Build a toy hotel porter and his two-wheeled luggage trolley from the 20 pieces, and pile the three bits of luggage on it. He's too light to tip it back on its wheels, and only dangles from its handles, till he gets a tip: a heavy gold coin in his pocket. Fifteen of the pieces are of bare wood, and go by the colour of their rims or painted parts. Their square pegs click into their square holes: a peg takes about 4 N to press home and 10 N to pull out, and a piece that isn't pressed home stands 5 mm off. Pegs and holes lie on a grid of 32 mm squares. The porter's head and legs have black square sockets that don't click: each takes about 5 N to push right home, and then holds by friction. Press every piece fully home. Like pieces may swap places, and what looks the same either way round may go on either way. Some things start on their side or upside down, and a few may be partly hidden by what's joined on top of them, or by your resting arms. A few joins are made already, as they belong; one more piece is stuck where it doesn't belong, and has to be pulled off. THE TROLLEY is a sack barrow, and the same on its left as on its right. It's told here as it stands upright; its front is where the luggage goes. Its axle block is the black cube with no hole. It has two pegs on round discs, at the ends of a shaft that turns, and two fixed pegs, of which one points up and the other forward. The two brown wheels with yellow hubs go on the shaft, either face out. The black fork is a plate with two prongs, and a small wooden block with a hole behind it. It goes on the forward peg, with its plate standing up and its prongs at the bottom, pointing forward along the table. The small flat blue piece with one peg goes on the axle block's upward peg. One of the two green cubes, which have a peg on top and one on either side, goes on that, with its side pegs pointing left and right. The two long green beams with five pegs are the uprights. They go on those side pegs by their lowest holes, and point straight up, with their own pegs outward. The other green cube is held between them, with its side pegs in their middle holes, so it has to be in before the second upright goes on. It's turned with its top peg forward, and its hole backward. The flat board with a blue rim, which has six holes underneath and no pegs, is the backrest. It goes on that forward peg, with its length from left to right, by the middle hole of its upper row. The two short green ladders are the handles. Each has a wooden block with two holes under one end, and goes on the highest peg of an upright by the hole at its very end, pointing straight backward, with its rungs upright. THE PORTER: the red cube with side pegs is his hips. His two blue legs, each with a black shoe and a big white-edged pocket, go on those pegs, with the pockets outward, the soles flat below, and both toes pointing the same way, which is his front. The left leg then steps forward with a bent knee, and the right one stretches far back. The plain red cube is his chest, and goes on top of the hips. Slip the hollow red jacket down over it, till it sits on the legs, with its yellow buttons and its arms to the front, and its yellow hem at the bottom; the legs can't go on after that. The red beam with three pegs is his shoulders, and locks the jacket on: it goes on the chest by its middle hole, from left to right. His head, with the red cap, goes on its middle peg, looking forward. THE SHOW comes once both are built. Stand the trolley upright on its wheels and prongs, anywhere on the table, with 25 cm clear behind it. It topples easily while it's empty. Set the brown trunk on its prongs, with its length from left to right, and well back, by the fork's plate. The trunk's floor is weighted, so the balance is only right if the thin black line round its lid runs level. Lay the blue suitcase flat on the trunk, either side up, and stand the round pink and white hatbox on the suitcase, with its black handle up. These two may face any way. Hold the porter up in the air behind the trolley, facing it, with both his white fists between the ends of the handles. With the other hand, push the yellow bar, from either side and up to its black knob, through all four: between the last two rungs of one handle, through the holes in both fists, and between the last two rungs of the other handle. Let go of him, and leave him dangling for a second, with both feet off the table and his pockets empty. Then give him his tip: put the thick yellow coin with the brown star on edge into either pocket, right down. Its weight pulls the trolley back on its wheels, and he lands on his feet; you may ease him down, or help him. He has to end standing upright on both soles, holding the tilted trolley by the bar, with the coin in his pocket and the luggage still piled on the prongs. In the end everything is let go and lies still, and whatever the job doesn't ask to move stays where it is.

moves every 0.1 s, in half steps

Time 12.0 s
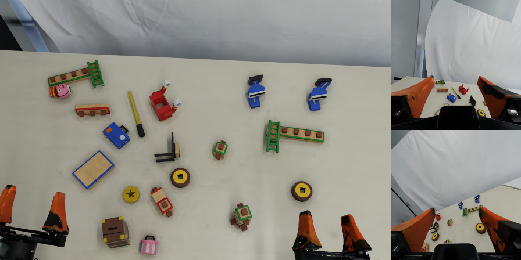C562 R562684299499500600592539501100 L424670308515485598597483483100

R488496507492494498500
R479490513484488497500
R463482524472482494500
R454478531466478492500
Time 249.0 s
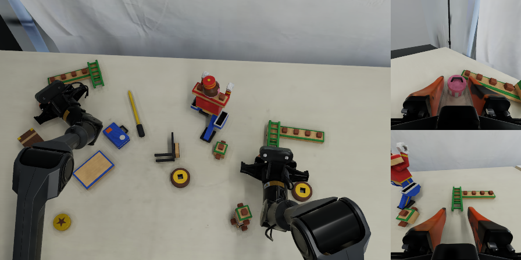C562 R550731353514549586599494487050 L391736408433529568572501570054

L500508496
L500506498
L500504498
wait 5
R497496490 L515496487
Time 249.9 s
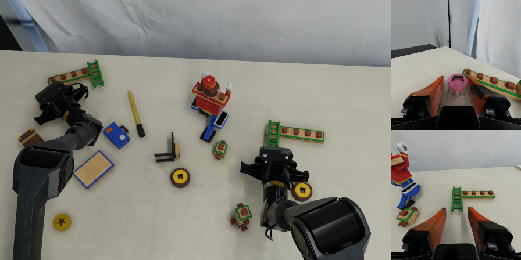C562 R550731353515549586599494487050 L391737407433530568572502570054

R497490482 L529492476
R498496492 L547470481508508494500
R502504502 L568438494517516487500
R500506504 L566420527525524481500
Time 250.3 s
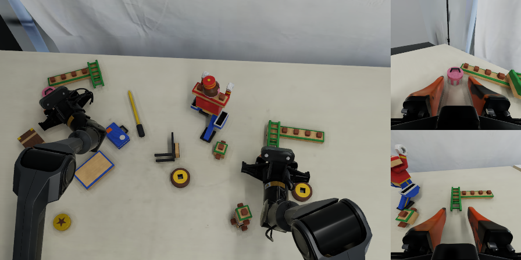C562 R551731352516549586599494485050 L397735404437532571574499567055

R496504502 L559418553527532479500
R496500502 L543444548519526483500
R496498502 L543450546515528483500
R494498502 L549444549515532479500
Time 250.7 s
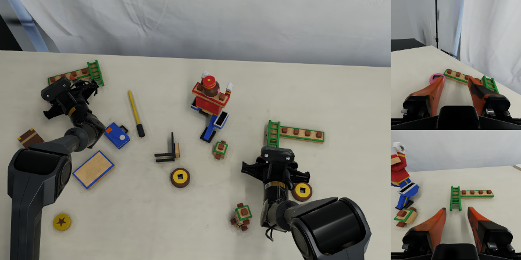C562 R551731352516549586599494485050 L404729410451531582583486555055

R494498502 L540448542513526483500
R496500502 L552442543511530483500
L562440545511534481500
L550448535509526485500
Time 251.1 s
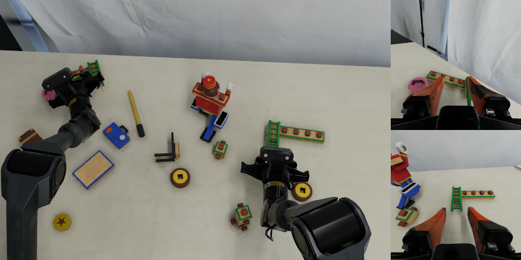C562 R551731353515549586599494487050 L412725416468533589588475540055

L558448533505530484500
L568450532501534484500
L582454528495540482500
L587458523491542482500
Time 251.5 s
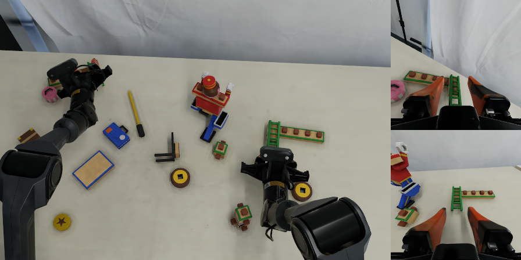C562 R551731352515549586599494487050 L422722420488537592591468525055

L583470510481540489500
L574480502476536493500
L555492489468528502500
L541500484464520508500
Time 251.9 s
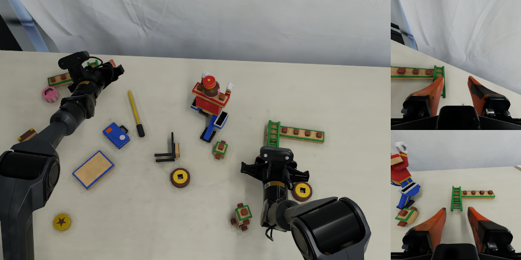C562 R551731352515549586599494487050 L433723419507553585594467513055

L523502481469514512495
L505496488479504513495
L493496486479496519500
L481496489479488527500
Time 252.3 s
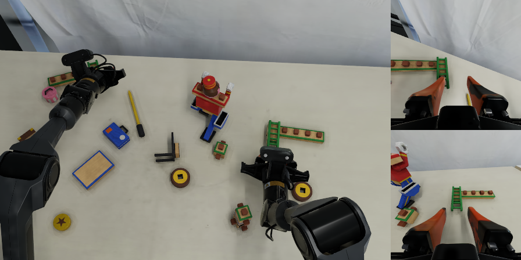C562 R551731353515549586599494487050 L433727416503567574596478516050

L477496489480486531500
L484496493487488523500
L482500495491486523500
L480500497493484522500
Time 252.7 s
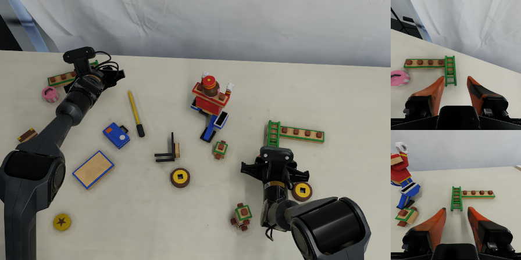C562 R551731353515549586599494487050 L429727414488573568597493524050

L482498499495484522500
L488496505499490516500
L493498510501494510500
L495500514502496506500
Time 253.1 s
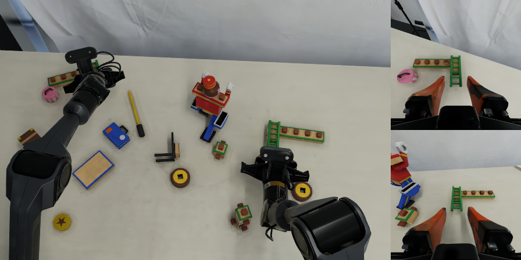C562 R551731353515549586599494487050 L427729414479573565596502529050

L495502516502496504500
L497498512
L498494508
L502490506
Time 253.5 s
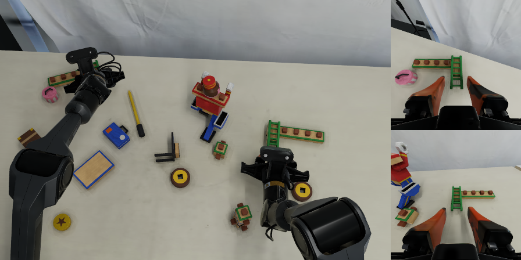C562 R551731353515549586599494487050 L426730415477573564595503530050

L502488506
L502486506
L500488506
L502490504
L502494502
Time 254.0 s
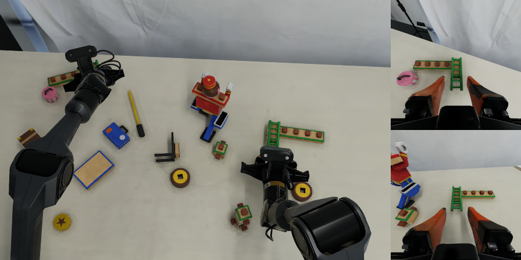C562 R551731353515549586599494487050 L426729416477572565595503531050

hold
hold
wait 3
L497508510
L493518518
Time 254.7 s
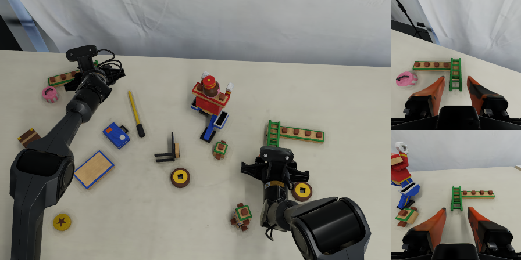C562 R551731353515549586599494487050 L426729417477572566595503531050

L491526523
L491530521
L489526519
L487522515
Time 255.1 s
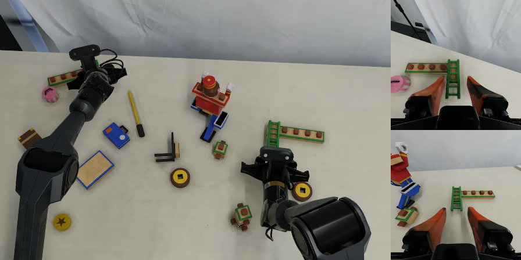C562 R551731353515549586599494487050 L427733421477572566595503530050

L486514509
L488512509
L488512509
L489514511
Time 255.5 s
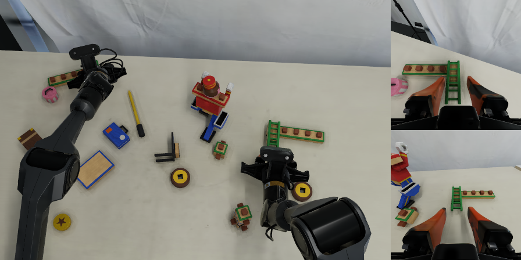C562 R551731353515549586599494487050 L426735422477572566595503530050

L488514509
L488512507
L488510505
L490506503
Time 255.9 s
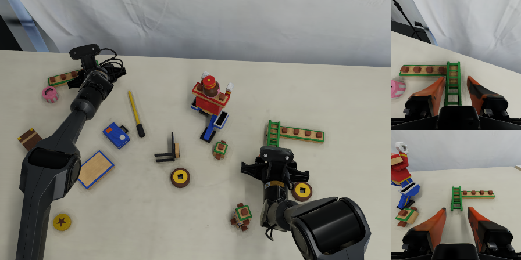C562 R551731353515549586599494487050 L425736424477572566595503530050

L492504500
L492504500498498500460
L492504500498498500460
L494502498500498500465
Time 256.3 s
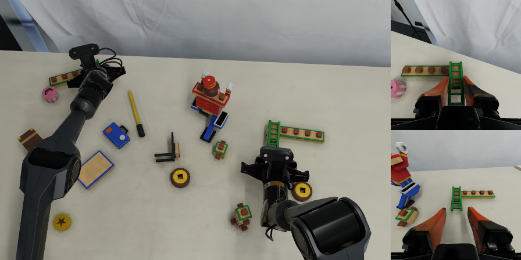C562 R551731353515549586599494487050 L425736424477572565595504530031

L496504498500500500470
L496504498500500500470
L496504498500500500470
L498504498
L498502498
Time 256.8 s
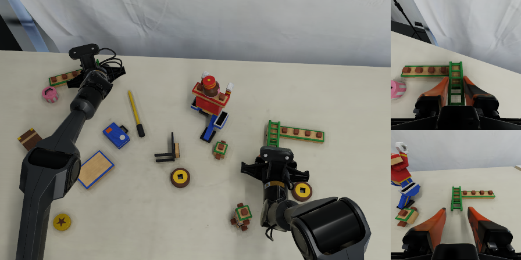C562 R551731353515549586599494487050 L425736424477572566595504530031

L498502498
L496502498
hold
hold
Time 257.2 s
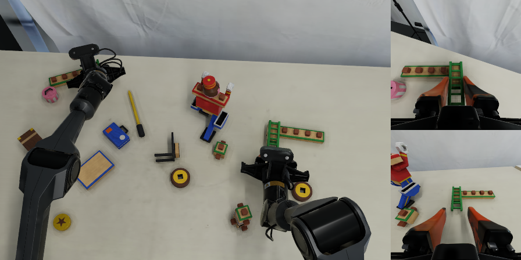C562 R551731353515549586599494487050 L425736424477572566595504530031

hold
R497494490 L498482498
R495490482 L498464498
R495494490 L508438494502494498490
R502502498 L519412489506488496490
R504506502 L532398490510488495490
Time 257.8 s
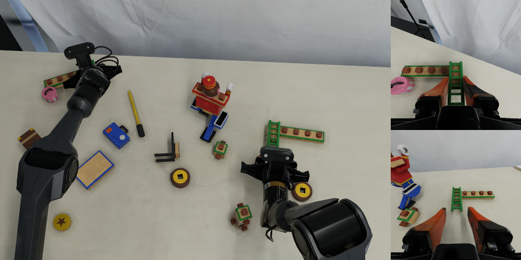C562 R551730352515549586599494486050 L423732421473574562593504536031

R500506502 L547400475512478491490
L560412457512470491490
L550434465510476493490
L542466454506472498490
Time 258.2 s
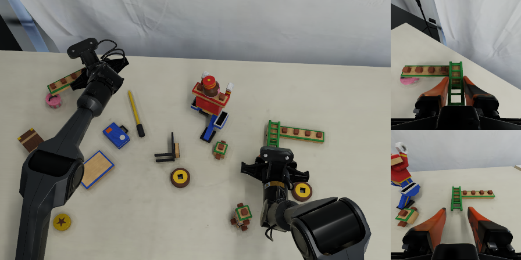C562 R551731352515549586599494486050 L429722416467572560587498550031

L535492442502468502490
L521496449500472502490
L518504457500478506490
L516508469500486506490
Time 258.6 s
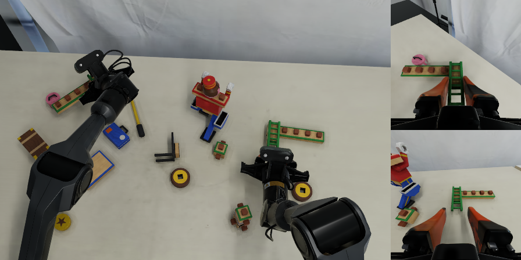C562 R551731352515549586599494487050 L431726407457573553578501563031

L513510475502490506490
L511510477500492506490
L511508483500494506490
L512506491
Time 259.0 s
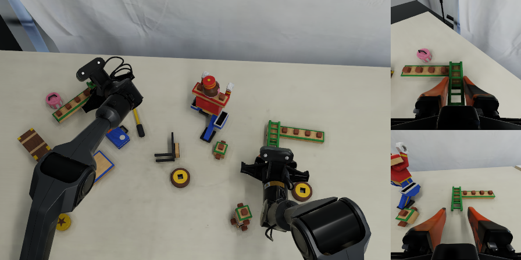C562 R551731352515549586599494487050 L431729404452573550574502568031

L514508495
L514512497
L514512501
L516510503
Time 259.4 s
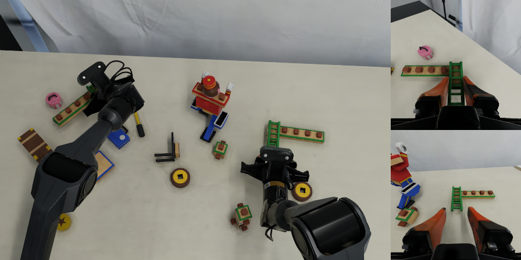C562 R551731352515549586599494487050 L430732402451572548572503569031

L518510505
L518504505
L518498505502506502490
L520494507502506502490
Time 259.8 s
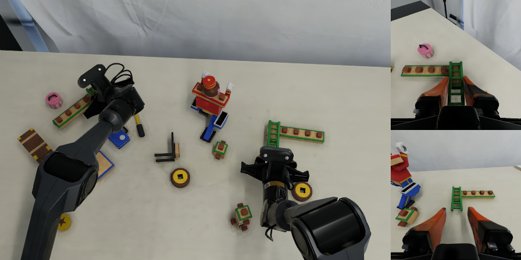C562 R551731352515549586599494487050 L430734402450572548572504570031

L520492507502506502490
L521490509502506502490
L523488509504506502490
L519488509504506500490
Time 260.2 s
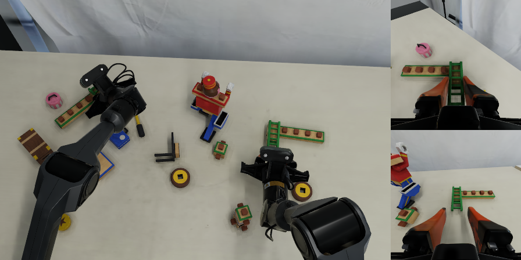C562 R551731352515549586599494487050 L431734402450572549573504569031

L510490505
L504492504
L502494504
L500494502
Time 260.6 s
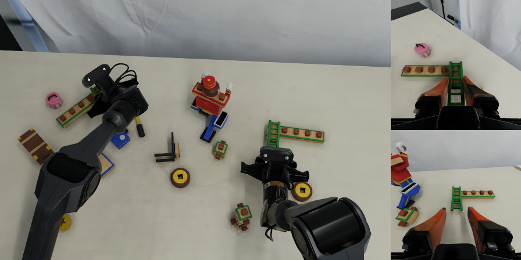C562 R551731352515549586599494487050 L432734402451572549573503568031

L500494502
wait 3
L498502500498500500490
L496506500498502500490
L496510500
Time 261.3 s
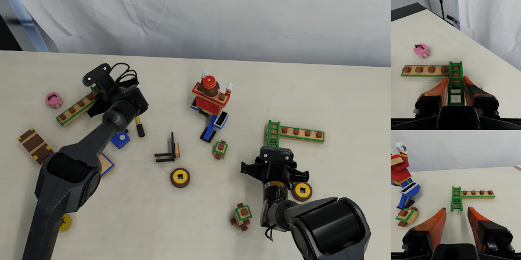C562 R551731352515549586599494487050 L433734403451572550574504567031

L496514498
L496514496
L494514496
L492514496
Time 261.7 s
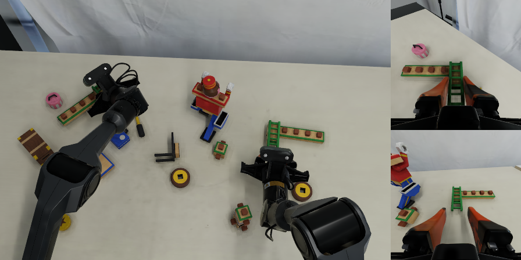C562 R551731352515549586599494487050 L433734403452572551575503566031

L492514494
L492514494496498500516
L492514494496498500516
L492514494496498500513
L494512496
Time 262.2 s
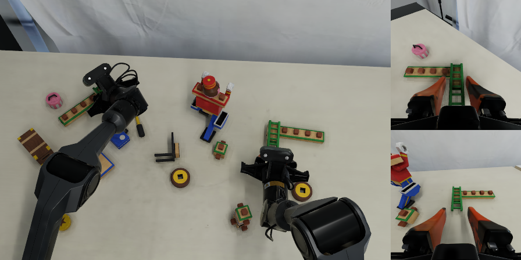C562 R551731352515549586599494487050 L433734403452572551575503566046

L494512496
L498510496
L500510496
L500508496
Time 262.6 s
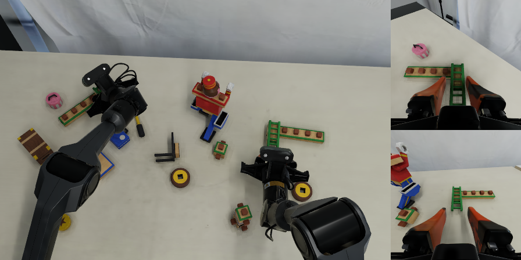C562 R551731352515549586599494487050 L432735403452572550575503567046

L500506498
hold
hold
hold
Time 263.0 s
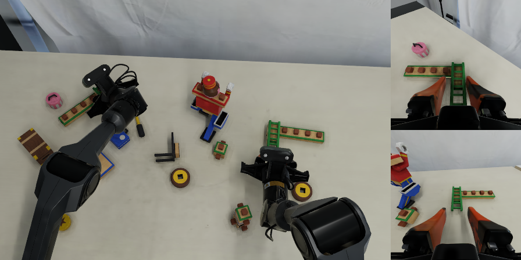C562 R551731352515549586599494487050 L432736403452572550575504567046

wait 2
R497496490 L508490494
R495490482 L513484487
R497496490 L521474481
R502500498 L525462477
R504506502 L525456477
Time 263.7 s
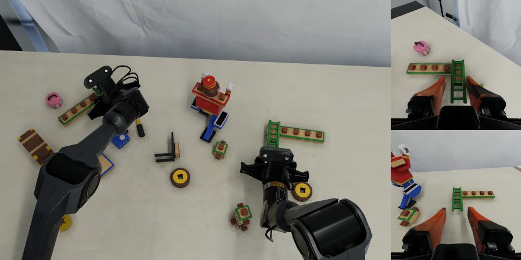C562 R550730352514549586599494487050 L434734401452573549575505566046

R502506502 L519462481
R502504502 L513468485
L509472485
L509474483
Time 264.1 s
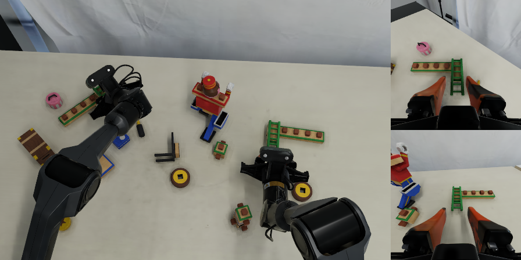C562 R551731352515549586599494486050 L436731399452573550575505565046

L511472483
L513472485
L513472485
L507476488
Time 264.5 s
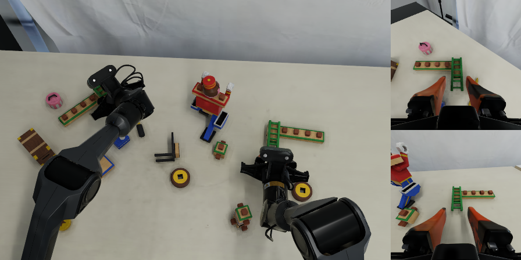C562 R551731352515549586599494486050 L438729397452573550576505565046

L505480490
L502482492
L502484494
L502484494
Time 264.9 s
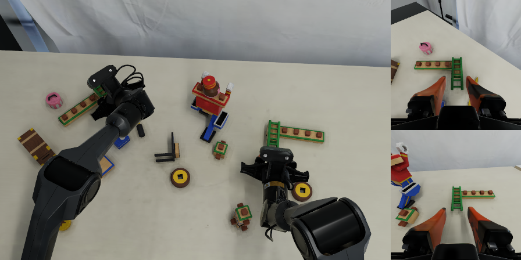C562 R551731352515549586599494486050 L438729397452573550575505566046

L504484494
L504486496
L502492498
hold
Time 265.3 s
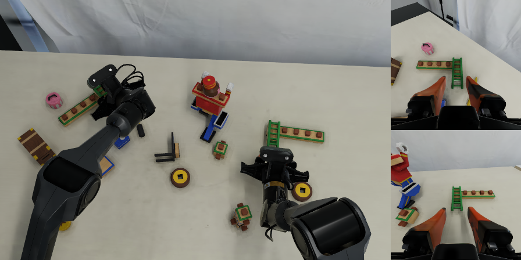C562 R551731352515549586599494486050 L438727396452572549575504566046

hold
hold
R503506510
R505512520
R505516528
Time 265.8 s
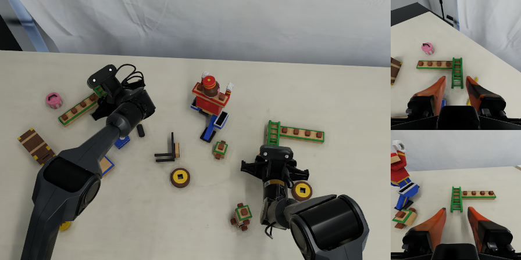C562 R551732354515549586599493487050 L438727396452572549575504566046

R505514528
R503512524
R503510518
R501506510
